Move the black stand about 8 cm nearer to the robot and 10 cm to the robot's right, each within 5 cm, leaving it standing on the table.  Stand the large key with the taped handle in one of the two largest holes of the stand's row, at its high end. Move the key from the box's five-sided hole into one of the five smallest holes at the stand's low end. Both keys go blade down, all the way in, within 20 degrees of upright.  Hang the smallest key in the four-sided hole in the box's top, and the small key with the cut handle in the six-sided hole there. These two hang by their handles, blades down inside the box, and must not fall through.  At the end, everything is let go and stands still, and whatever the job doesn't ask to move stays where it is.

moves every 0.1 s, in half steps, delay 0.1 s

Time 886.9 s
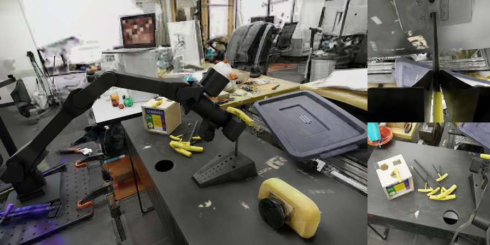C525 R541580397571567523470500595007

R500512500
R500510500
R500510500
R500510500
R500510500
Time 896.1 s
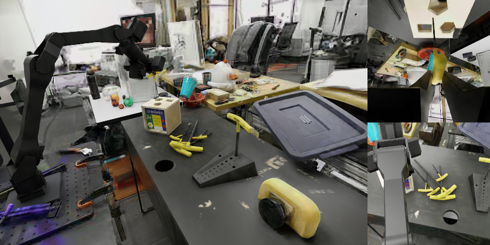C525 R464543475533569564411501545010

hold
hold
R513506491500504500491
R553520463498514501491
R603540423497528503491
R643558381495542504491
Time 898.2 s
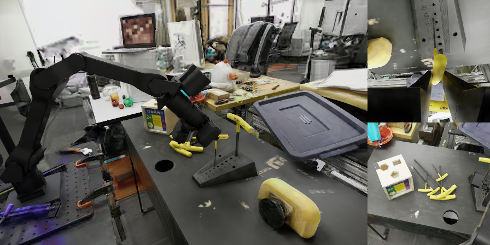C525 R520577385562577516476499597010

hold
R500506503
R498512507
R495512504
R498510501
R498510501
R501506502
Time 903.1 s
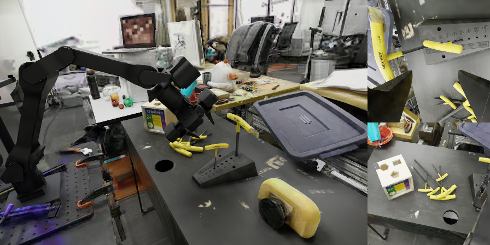C525 R513573390559578521431562464059

R500500500427412476500
R502498499428412474500
R500500500427412476500
R500498500427412476500
R500498500456448485500
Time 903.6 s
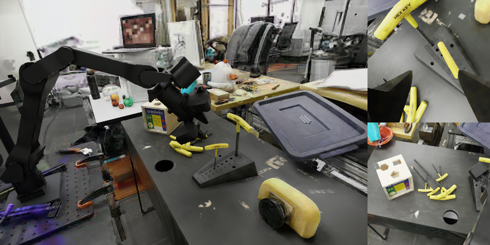C525 R513573391559578521499526404059

R500500500485482495500
hold
hold
hold
hold
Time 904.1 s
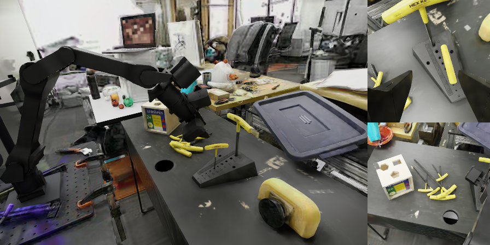C525 R513573391559578520507520402059

R495514528497488500500
R480548603489460496500
R448594692481428493500
R406626744477406491500
R373628737477400488500
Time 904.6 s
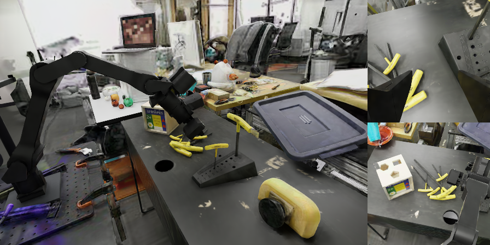C525 R503589422550579536548509413059

R367610695481412487500
R401570621488442489500
R457528548495476494500
R492504506
hold
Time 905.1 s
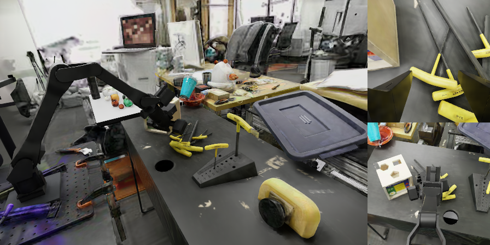C525 R483604448536580548581498442059

hold
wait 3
R505510506505504496482
R510518512509508492482
R505516509506506495500
R505512509506504495490
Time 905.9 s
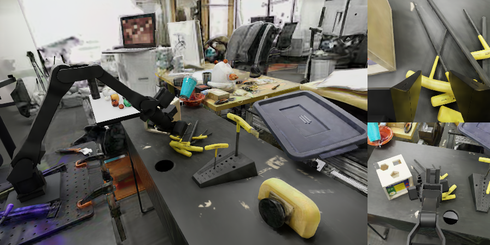C525 R484606450541577550579498438043

R505514512506504492482
R505516509506504495500
R505512509
R508512509502502499495
R509512511
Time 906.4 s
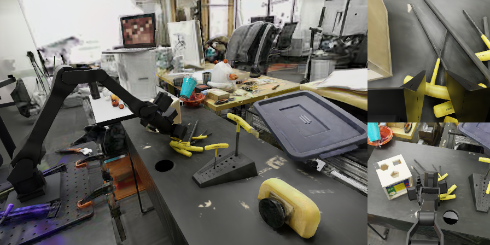C525 R485610452545573551577497437023

R506508508
R505504506
R504506505
R503506503
R504504502
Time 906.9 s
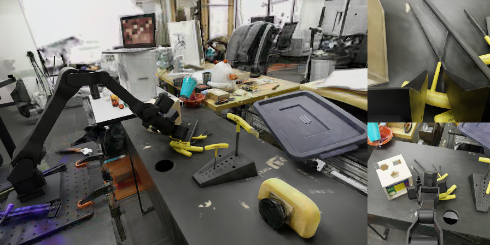C525 R486612453545573551577497436019

R501500502502500499480
R500500503502500499480
R500502500500500500493
hold
hold
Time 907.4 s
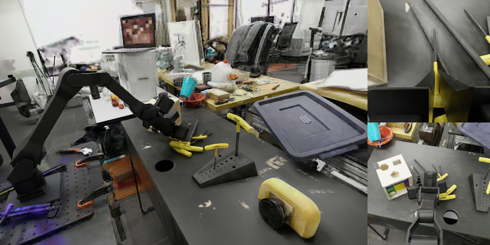C525 R487612453545573551577497436003

hold
R497490500
R496478498
R495470497
R495470497
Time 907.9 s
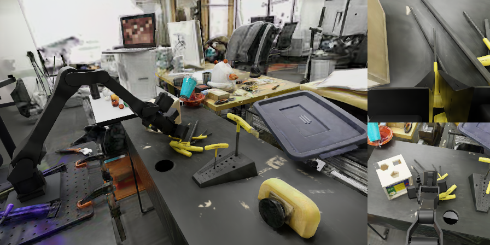C525 R486608453546573551577497436003

R497482497
R500494500
hold
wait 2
R500492500497498497498
R500478503494492492498
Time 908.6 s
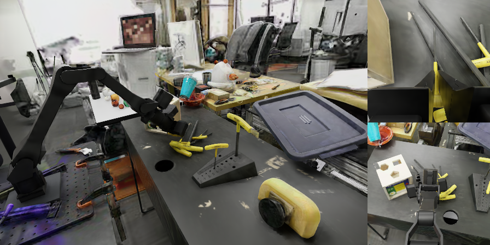C525 R486606453545573551577497436003

R500456506487482485498
R498436510482474479498
R493420511477468473498
R488410508474464470498
R482404507471460467498
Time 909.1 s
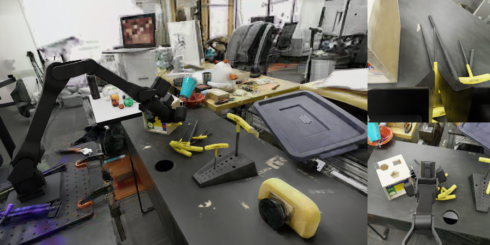C525 R485590455547572551587473459003

R480404501471460467498
R477406498473462468498
R476414497475466471498
R476426497478470474498
R480444496483478480498
